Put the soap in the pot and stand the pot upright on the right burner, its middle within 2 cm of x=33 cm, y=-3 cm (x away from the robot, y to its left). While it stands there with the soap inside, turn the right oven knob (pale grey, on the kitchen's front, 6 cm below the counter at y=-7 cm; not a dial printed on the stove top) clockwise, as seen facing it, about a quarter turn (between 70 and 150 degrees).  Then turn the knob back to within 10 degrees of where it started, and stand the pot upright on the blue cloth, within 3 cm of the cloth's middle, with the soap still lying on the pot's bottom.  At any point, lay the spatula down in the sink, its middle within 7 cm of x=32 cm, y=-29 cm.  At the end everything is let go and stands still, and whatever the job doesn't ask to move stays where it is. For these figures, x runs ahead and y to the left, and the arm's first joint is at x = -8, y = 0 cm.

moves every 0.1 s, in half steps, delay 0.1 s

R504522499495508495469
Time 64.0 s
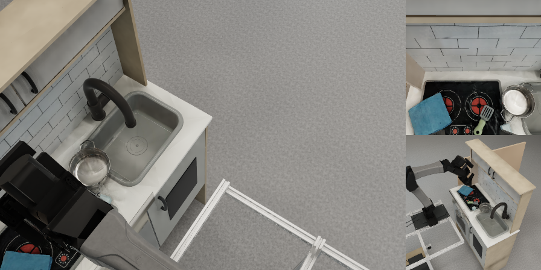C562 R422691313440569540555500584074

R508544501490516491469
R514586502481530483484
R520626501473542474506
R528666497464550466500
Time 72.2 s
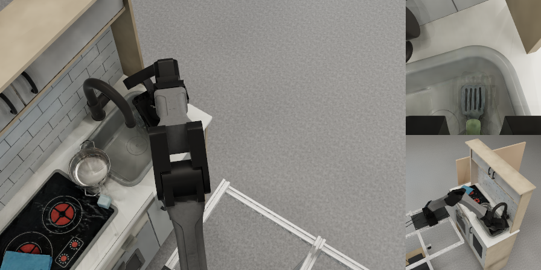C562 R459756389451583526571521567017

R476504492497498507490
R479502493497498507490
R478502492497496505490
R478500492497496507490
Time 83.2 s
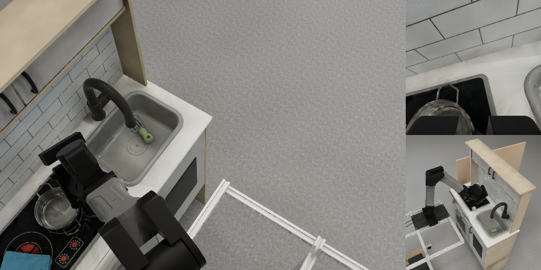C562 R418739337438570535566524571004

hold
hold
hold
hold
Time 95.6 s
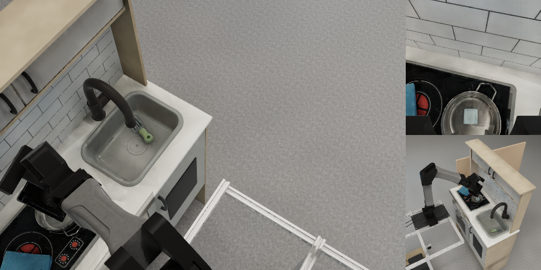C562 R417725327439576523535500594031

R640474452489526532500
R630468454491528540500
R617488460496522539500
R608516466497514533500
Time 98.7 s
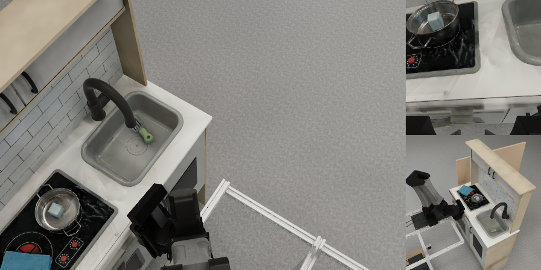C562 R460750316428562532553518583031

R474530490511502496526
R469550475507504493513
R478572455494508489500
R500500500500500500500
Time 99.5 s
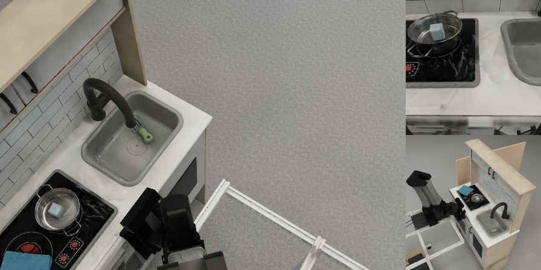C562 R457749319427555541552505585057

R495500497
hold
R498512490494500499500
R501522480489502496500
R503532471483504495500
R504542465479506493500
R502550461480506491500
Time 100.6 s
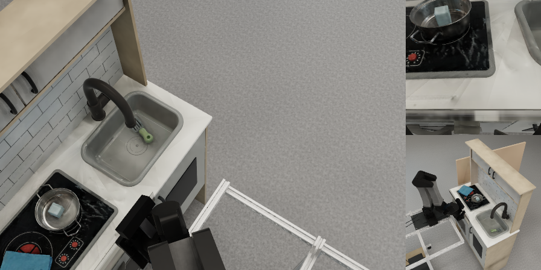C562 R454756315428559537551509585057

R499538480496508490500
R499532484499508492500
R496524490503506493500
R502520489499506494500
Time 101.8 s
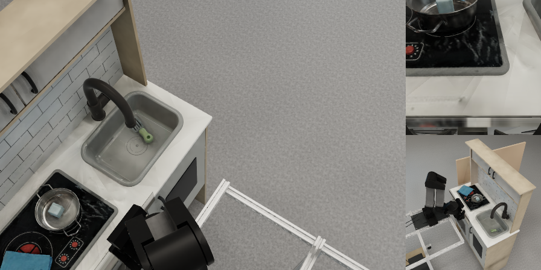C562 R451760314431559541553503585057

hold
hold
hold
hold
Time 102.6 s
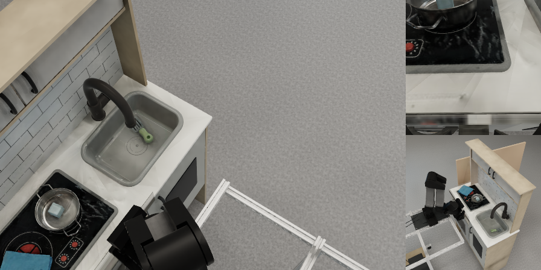C562 R452761313432560541554504584050

R495494509505502503460
R497494509504502501464
R493492505495500509464
R490490504489498518464
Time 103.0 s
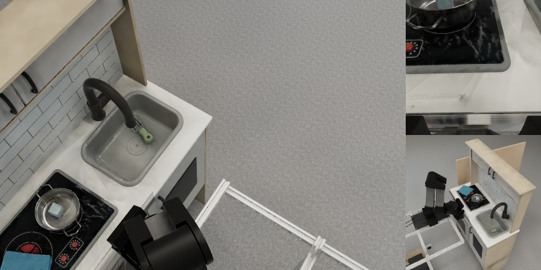C562 R452761313432560541554504584037

R486488502478496528490
R484488501469496534490
R484486503464498539490
R484486503458498540490
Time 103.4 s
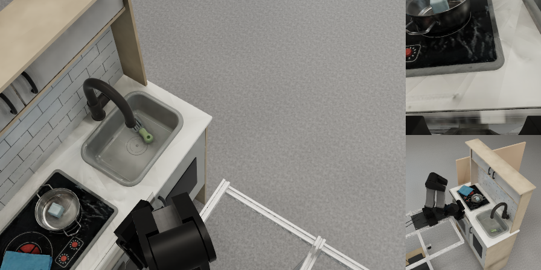C562 R451761313426558535553518583037

R485486505454498540490
R487486504454498540490
R487486506455500536490
R487488508457500534490
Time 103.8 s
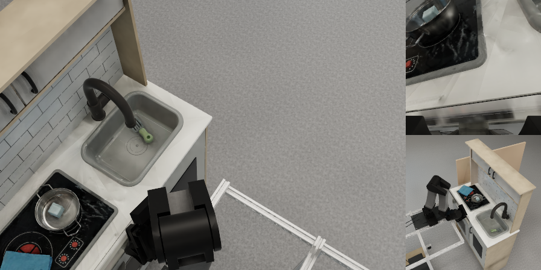C562 R451761313417552523548544575037

R489490508460500527490
R491492508463500522490
R491494510476502516490
R491494510486502513490
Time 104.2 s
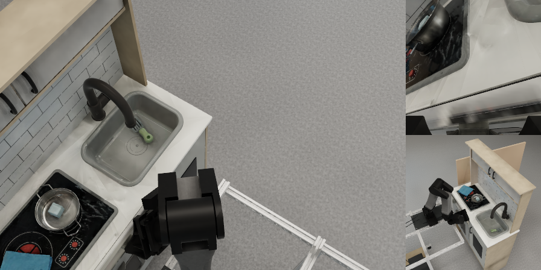C562 R451760312412546514543563565036

R493494509491502508490
R493494509493502507490
R494494511493502507490
R494494511493502507490
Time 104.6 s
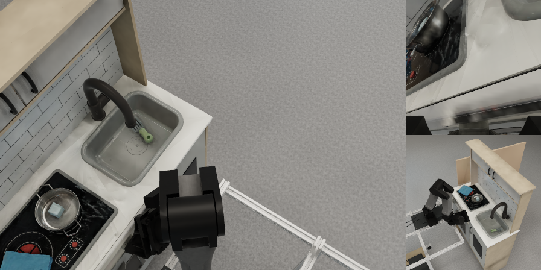C562 R451760312412545513542565563036

R494494511495502505490
R494494511495502505490
R494494511495502505490
R494494511495502505490
R494494511495502505490
R494494511495502505490
R494494511495502505490
R494494511495502505522
R494494511495502505522
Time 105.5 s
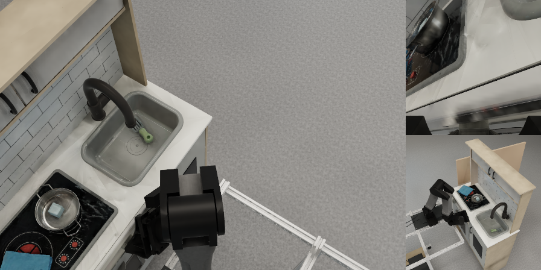C562 R451760312411545513542565563036

R493494509495502505521
R497498507
R498500502
hold
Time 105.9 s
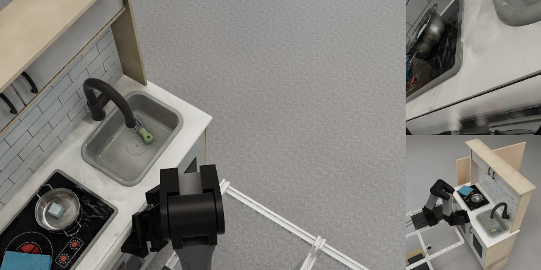C562 R450760313411543513542568560058

hold
R502504502511500494500
R506506499518500487500
R510508498531502479500
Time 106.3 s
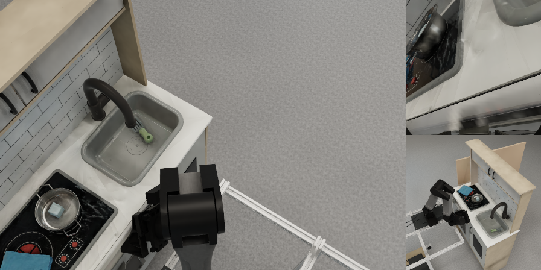C562 R450760314411543513542568561058

R512508498540504471500
R515506504547506466500
R517508505550508461500
R520510509551508457500
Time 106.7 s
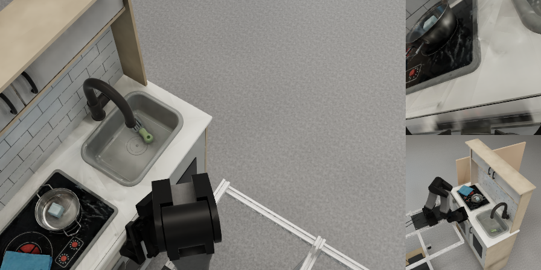C562 R450760313415548521547549574058

R522510510549508455500
R523508514548510457500
R523504518548510459500
R519502515541510465500
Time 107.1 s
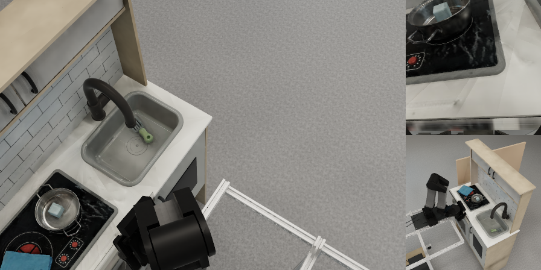C562 R449760312424556533551521583058

R516500511535508470500
R516498513527508479500
R520498513518508487500
R520496511510508490500
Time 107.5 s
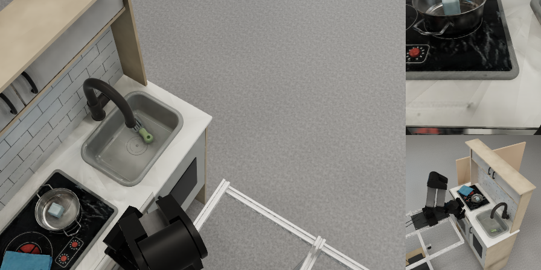C562 R449761313430559541552503585058

R517498507507506493500
R515496506507504495500
R513496506507504495500
R511496502506504497500
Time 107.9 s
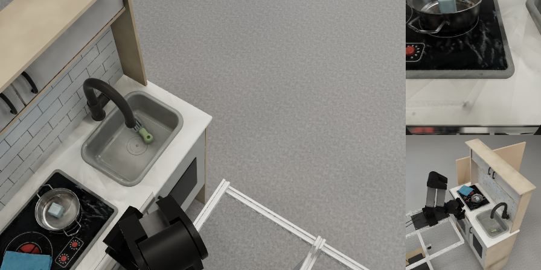C562 R450761314432560543554500584058

R507496503
R504498501
hold
hold
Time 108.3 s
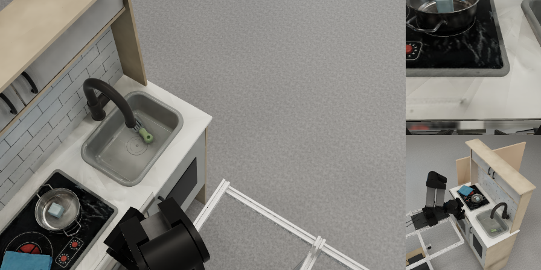C562 R451760314433559545555498584058

hold
hold
R500500498500498500460
R500500498500498500460
R498500498500498500460
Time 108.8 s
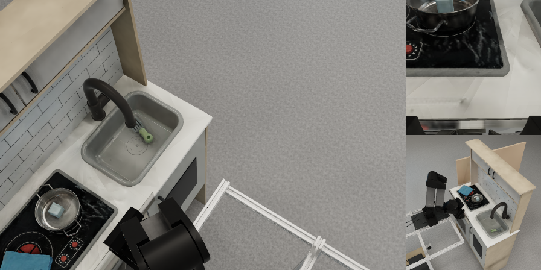C562 R451760314433559545554498584039

R500500502502500498464
R500500502502500498464
R500500502502500500464
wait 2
R498498498493498507490
R493496495484496515490
R491494495474496525490
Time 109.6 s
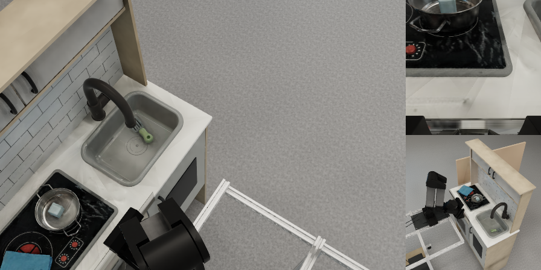C562 R451760314432559544554500584036

R491492495467496532490
R491492495460496537490
R491492495454496540490
R491492497452498541490
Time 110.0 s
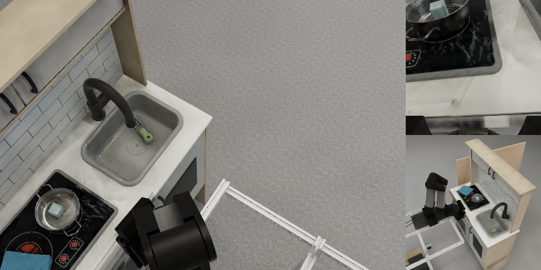C562 R451760313424556534553521582036

R492490499450498539490
R492492499451498537490
R492492501453498532490
R494496501458498527490
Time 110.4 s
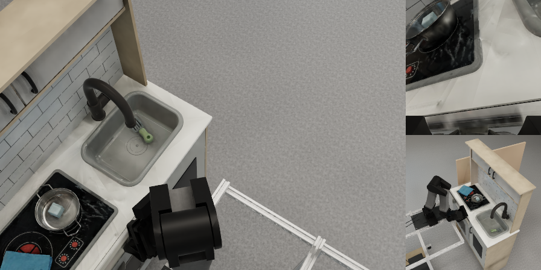C562 R451760313416550521547549573036

R496498499461500523490
R496498501474500517490
R496498501482502511490
R496498501487502508490
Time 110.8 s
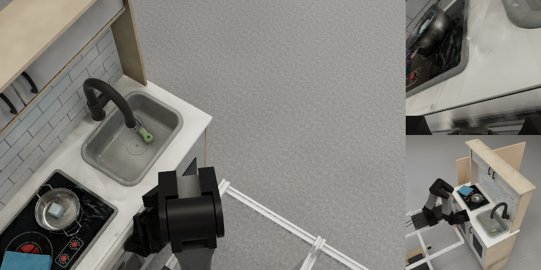C562 R451760313412545513542563565036

R496498501489502506490
R496498501489502506490
R496498501489502506490
R496498501491502506490
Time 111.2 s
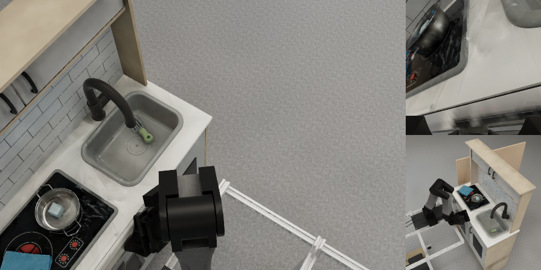C562 R451760313411544513541564564036

R496498501492502503490
R496500501494502503490
hold
hold
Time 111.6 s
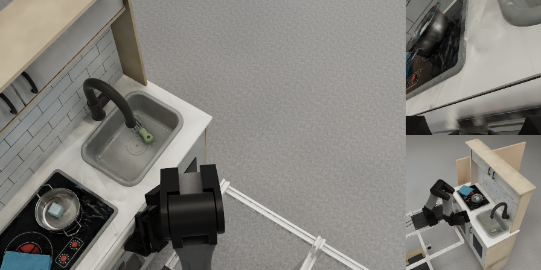C562 R451760313410543512540567563036

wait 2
R500502500505502493490
R502504502512504486490
R504506501525506480490
R505508503538506471490
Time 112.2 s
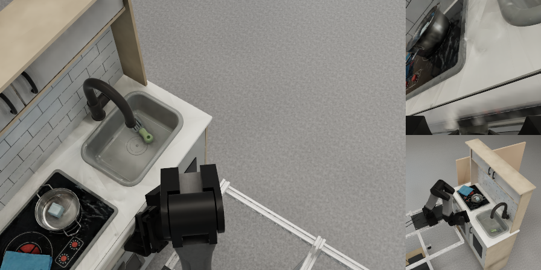C562 R451760313411543514541565564036

R507508505545506464490
R509508507548506459490
R510508509550506457490
R512506510550506457490
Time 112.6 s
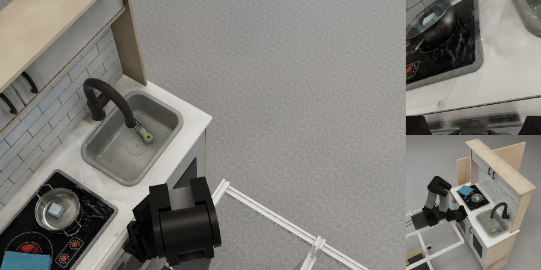C562 R451760313418551526549541577036

R512506510548506459490
R512504510544506460490
R507502507537504467490
R505500505534502472490
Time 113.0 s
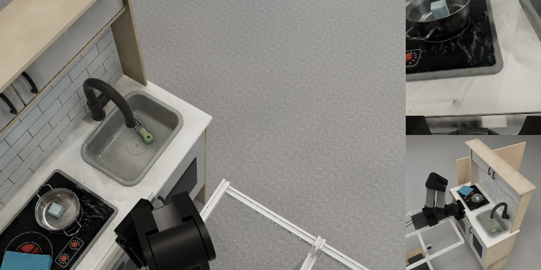C562 R451760313427557538554513583036

R505500505523502482490
R505500505514502487490
R505500505507502493490
R503500504507500495490
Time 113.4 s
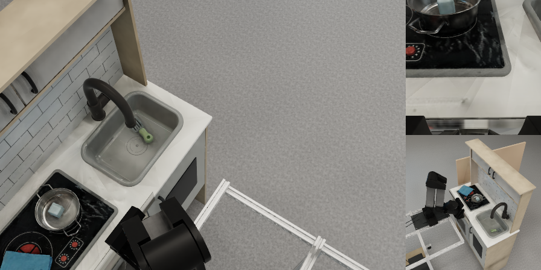C562 R451760313432559543554501584036

R503500504505500495490
R503500504505500495490
R503500504505500495490
R503500504505500495490
R503500504505500495490
R503500504505500495490
R503500504505500495490
R503500504505500495490
R503500504505500495490
R503500504505500495523
R503500504505500495523
R503500504505500495521
R505500503505500495500
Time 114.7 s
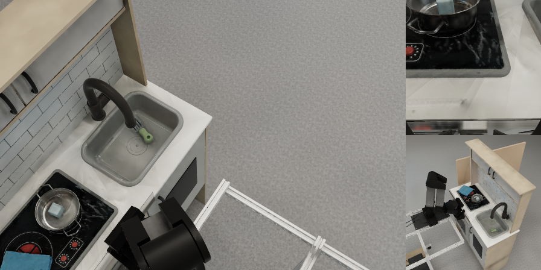C562 R451760314432559544554500584057

R505500503
hold
hold
hold
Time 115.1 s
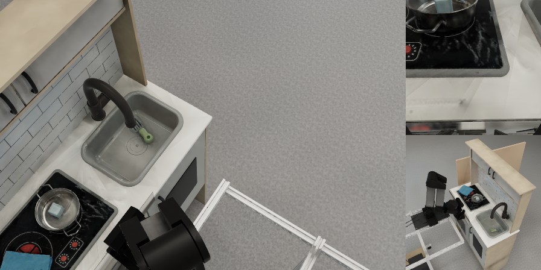C562 R451760314433560545555498583057

R497496494493496507500
R494494491485496517500
R490488491474494529500
R487484496470494538500
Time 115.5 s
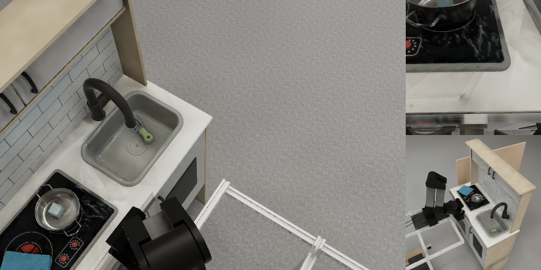C562 R452761313433561542555503584057

R485484494461494543500
R482486489455492544500
R483488485449492543500
R482484487451492545500
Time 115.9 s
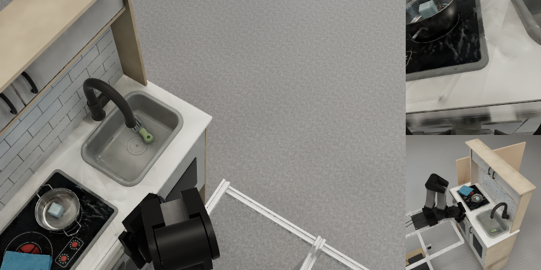C562 R452761314424556532554528579057

R482484491454494542500
R484486491454494538500
R486488490459496531500
R489490494464498526500
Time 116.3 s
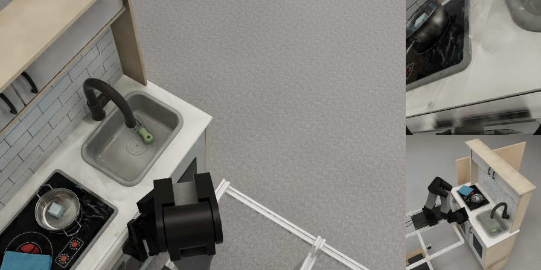C562 R451761314415550518547555569057

R491490495477498518500
R495492495486500515500
R497492496492500512500
R499494496493502509500
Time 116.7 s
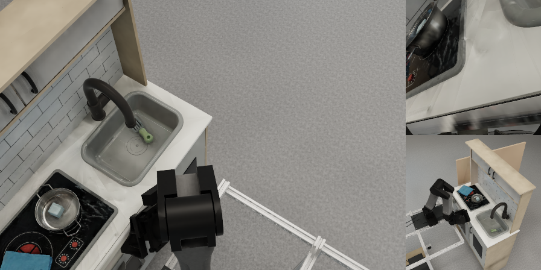C562 R450760313412546513542565564057

R498494498495502507500
R500496500495502507500
R500498498495500505500
hold
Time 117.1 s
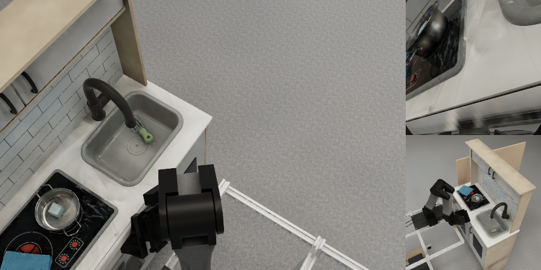C562 R450760313411544512541567562057

hold
hold
hold
R500500500498500500460
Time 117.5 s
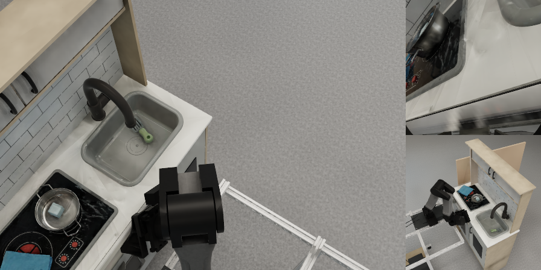C562 R450760313410543512540567562057

R500500500500500500460
R500500500500500500460
R499500496500500500463
R500500498500500500463
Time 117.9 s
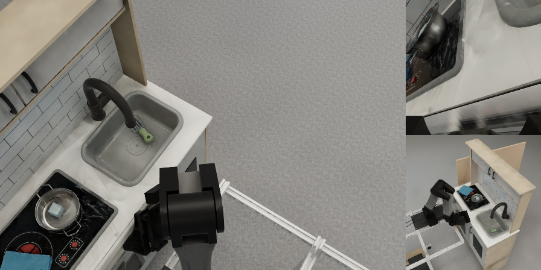C562 R450760314411543512541568561037

R500500498500500500463
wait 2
R502502498507500495490
R502504498512502490490
R504504497523504482490
R508506501531504477490
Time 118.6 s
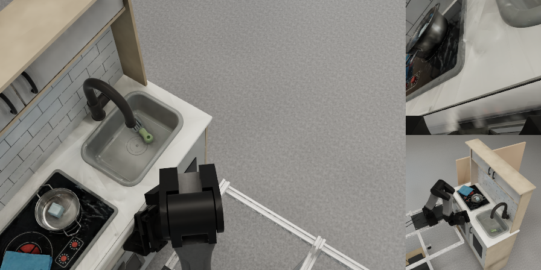C562 R450760314411543514542565563037

R509506503538504471490
R509506503541504469490
R511506504543504466490
R511506506545504464490
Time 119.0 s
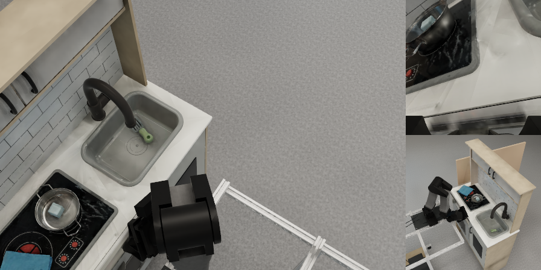C562 R450760314416550524549546574037

R511506506541504465490
R511504506539504467490
R509502505532502472490
R507500503529500477490
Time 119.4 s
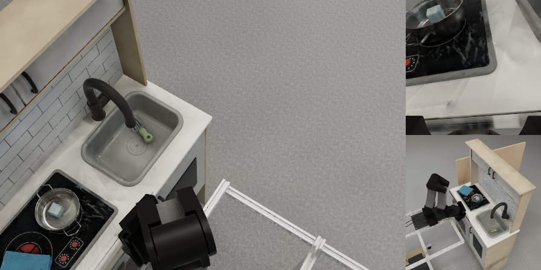C562 R450760314424555534553523581037

R507500503519500483490
R507500503512500488490
R507500503509500492490
R507500503509500492490
